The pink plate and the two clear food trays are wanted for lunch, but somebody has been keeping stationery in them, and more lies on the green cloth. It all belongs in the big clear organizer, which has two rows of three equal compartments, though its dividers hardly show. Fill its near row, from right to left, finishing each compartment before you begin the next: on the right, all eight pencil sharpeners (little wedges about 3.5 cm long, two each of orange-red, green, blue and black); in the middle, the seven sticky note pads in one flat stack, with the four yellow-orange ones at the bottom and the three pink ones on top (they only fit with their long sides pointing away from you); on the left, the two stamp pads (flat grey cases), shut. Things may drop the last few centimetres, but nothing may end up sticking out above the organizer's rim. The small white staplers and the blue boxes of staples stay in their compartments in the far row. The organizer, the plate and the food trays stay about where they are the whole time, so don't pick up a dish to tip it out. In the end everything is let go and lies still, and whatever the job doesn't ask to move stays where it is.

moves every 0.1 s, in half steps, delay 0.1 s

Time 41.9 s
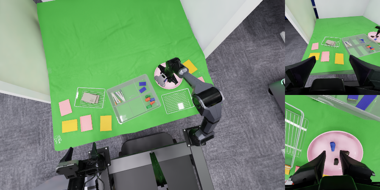C577 R539712326500600501432499573040 L429662224481552584598503520100

R503548494497518500500
R503546494497514500500
R503538494499508499500
R502526496
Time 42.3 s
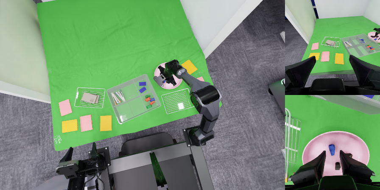C577 R539718326499600501437499578040 L429662224481552584598503520100

R502516496
R503508494
R503506494
R503504494499502499467
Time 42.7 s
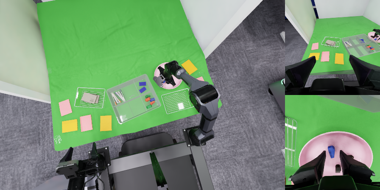C577 R539721326499600501438499578040 L429662224481552584598503520100

R503504494499502499467
R503504494499502499481
R503504494499500499491
R503504494499500499491
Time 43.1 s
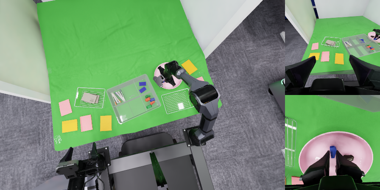C577 R539721326499600501438499579017 L429662224481552584598503520100

R503504494499500499491
R503502494
R502502493
R500502494
R502502496
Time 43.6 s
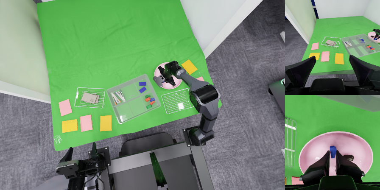C577 R539721326499600501439498579017 L429662224481552584598503520100

R500502497
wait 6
R502482496
R499462493
R484428471497502500490
R466394458501504501490
R435396427503510503490
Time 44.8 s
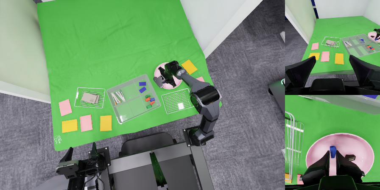C577 R539716322500600498440502580017 L429662224481552584598503520100

R415414399503518503490
R402448379503524503490
R398470371503528503490
R400494377504526504490
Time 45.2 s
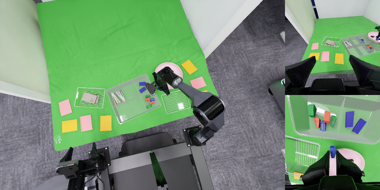C577 R526706305501600497447503585017 L429662224481552584598503520100

R400510388505524506490
R420524422507518507490
R437536449507512507490
R460534480505506506490
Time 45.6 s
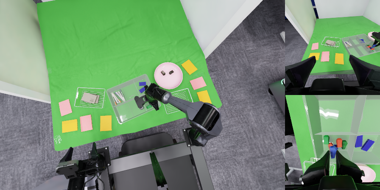C577 R513709285503600497457504590017 L429662224481552584598503520100

R473528498505502506490
R480512508507500507490
R483500511507500507490
R484492512507500507518
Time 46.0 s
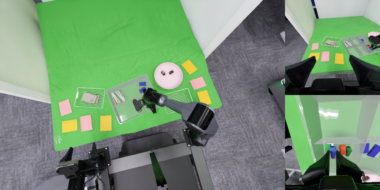C577 R511715282503600498459503591017 L429662224481552584598503520100

R484490512505500506518
R484490509504498507513
R484490509504498507500
R484490509504498507500
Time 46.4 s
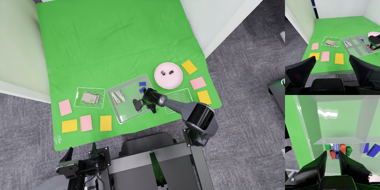C577 R511715283502600498460503592033 L429662224481552584598503520100

R488490508
R490492507
R491492505
R493492504
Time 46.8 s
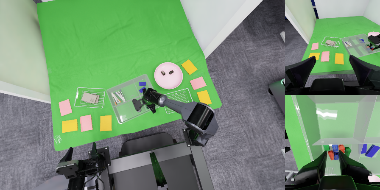C577 R510715283501600499459501591034 L429662224481552584598503520100

R497494503
hold
hold
hold
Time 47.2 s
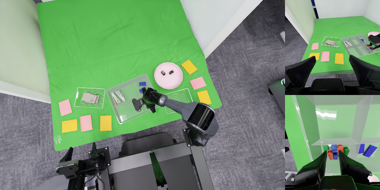C577 R509714284500600500459500591034 L429662224481552584598503520100

hold
R505482506
R511464512
R538450547500498497500
R568444576499496496500
R595458606497494494507
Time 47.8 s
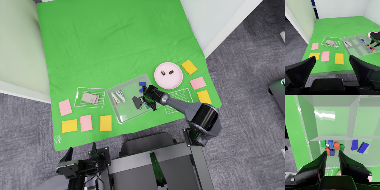C577 R511708289498600502458497591034 L429662224481552584598503520100

R607470619497490494507
R610484625496488496500
R610494625496488496500
R610508625495488494500
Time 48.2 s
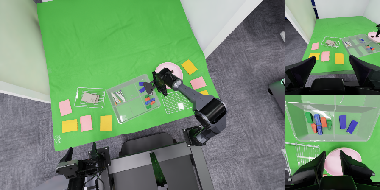C577 R527702311498600504453496588040 L429662224481552584598503520100

R610516622493486495500
R606528617493488495500
R600538612492490497500
R576552579492494497500
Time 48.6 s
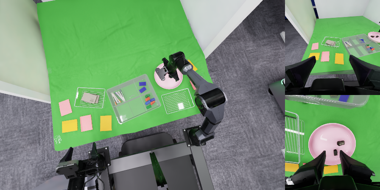C577 R544703334499600505448496585040 L429662224481552584598503520100

R552560547490496498500
R525546515492498500500
R508530500493498501500
R502514496
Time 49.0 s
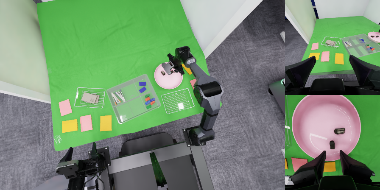C577 R552710343500600502446498584040 L429662224481552584598503520100

R499510496
R500510494
R500510494
R502508496
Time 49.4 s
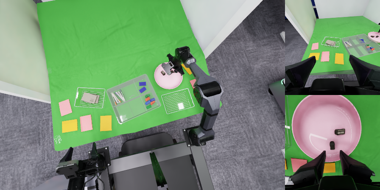C577 R552711342500600502445499583040 L429662224481552584598503520100

R502506496
R501504499
hold
hold
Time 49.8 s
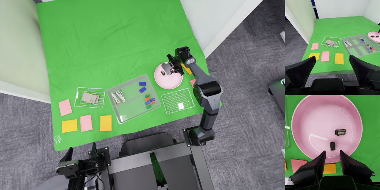C577 R552712342500600501445499584040 L429662224481552584598503520100

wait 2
R500510497499504499500
R500522497499510499500
R499536496500512500500
R500546494500514500500
R500546494500510500500
R499542496499506499500
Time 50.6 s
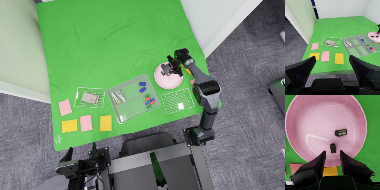C577 R552716342500600500450499586040 L429662224481552584598503520100

R499528499
R499518499
R499510499
R499504499
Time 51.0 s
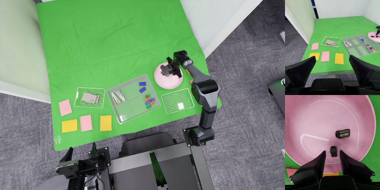C577 R552721342500600499451500587040 L429662224481552584598503520100

R500502500501502499467
R500502500501502499467
R499502499501500499481
R499502499501500499489
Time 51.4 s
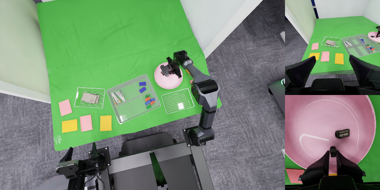C577 R552721342500600500452500588019 L429662224481552584598503520100

R500502497500500500489
R501502499500500500489
hold
hold
